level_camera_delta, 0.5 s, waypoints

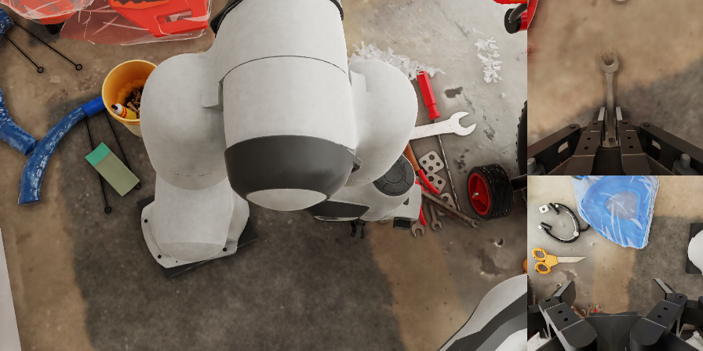R 367 752 -64, -1 100 -2, -92 -1 -40, 85. L 191 1052 191, 0 100 0, -16 0 -99, 10. Camera 1072, 0 97 25, 100 0 0

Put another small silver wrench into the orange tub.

L503419568494487505490
